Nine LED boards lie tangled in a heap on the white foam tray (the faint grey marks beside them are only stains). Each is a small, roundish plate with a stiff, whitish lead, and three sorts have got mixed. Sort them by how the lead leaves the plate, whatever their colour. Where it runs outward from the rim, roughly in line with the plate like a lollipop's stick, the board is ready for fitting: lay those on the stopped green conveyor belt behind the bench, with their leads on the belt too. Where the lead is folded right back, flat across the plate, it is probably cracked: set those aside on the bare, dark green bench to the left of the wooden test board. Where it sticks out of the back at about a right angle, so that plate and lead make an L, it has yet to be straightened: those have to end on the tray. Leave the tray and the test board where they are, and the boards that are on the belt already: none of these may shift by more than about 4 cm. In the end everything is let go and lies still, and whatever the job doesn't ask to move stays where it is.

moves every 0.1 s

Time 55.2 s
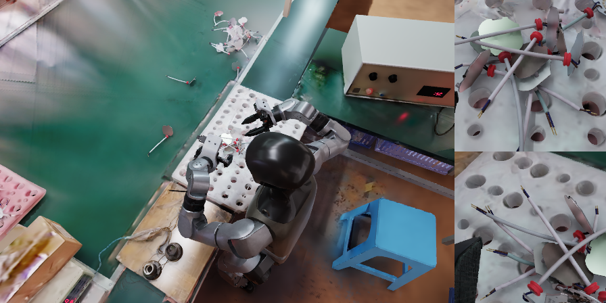C558 R519705397412544481486515598054e595689381 L501703376536556575591499458082e482699310

R475514498498496490489
R471516499500495487489
R468515500502495487493
R471522504503497483489
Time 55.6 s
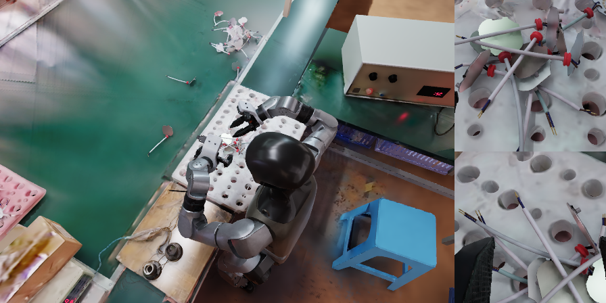C558 R508709397420555477482515597041e585686390 L501703376536556575591499458082e482699310

R473524508506498481490
R483518508506499485494
R490519513507502484490
R490515517508503486491
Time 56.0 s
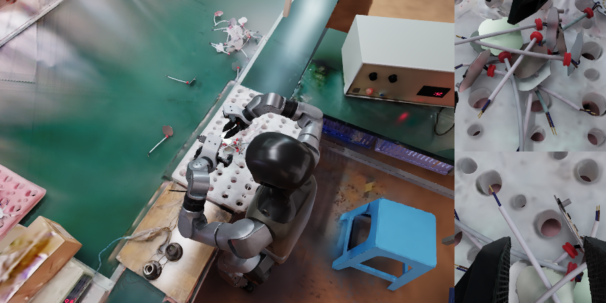C558 R501715399431570479483513598027e574683396 L501703376536556575591499458082e482699310

R487509520510502488495
R494508515507502491500
R496504513506502493491
R495500513506502495491
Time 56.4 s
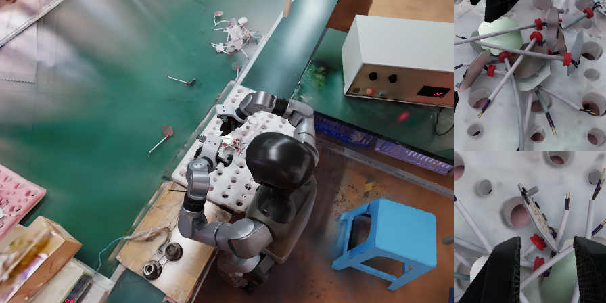C558 R500719403439578484486509599021e568682397 L501703376536556575591499458082e482699310

R492497514507502496495
R493496513507501497500
R494496511506501498500
R494495510506501498500
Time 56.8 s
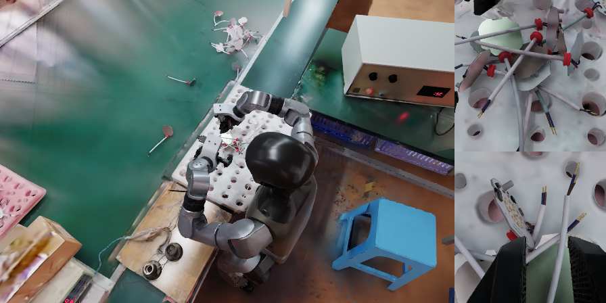C558 R499720406444582489489505599016e564682398 L501703376536556575591499458082e482699310

R493494509505501499500
R492493510506500499500
R493494509505500499500
R494493507505500500500
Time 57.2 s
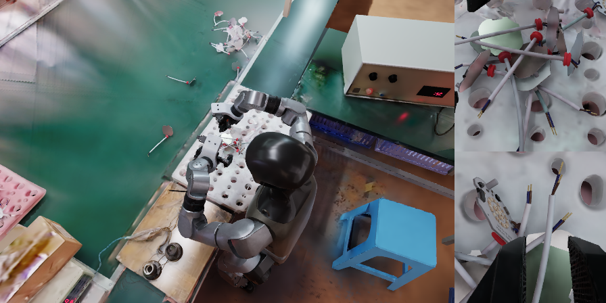C558 R498721408447585493490503599016e561681398 L501703376536556575591499458082e482699310

R495492505504500501500
R494491503503500502500
R493491503503499503500
R493490503503499503500
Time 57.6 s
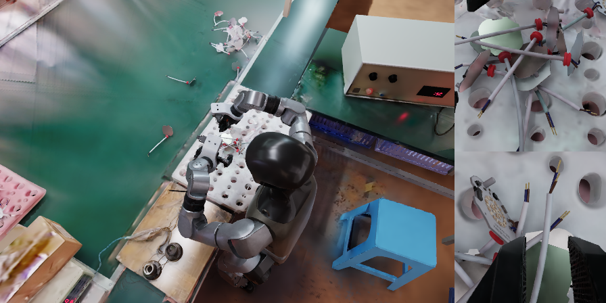C558 R498720409448585493490502600016e561681398 L501703376536556575591499458082e482699310

R495492503503499502500
R497494502
R498497501
hold
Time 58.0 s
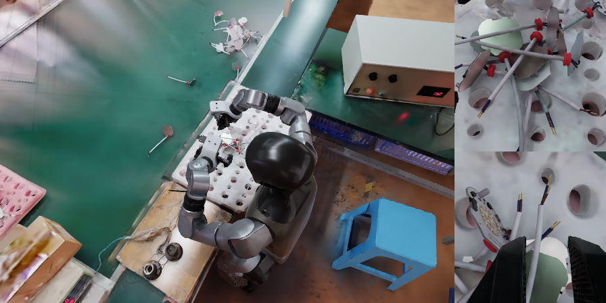C558 R497719409446584495489500599016e560680398 L501703376536556575591499458082e482699310

hold
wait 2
R498515499
R496530498
R496527499
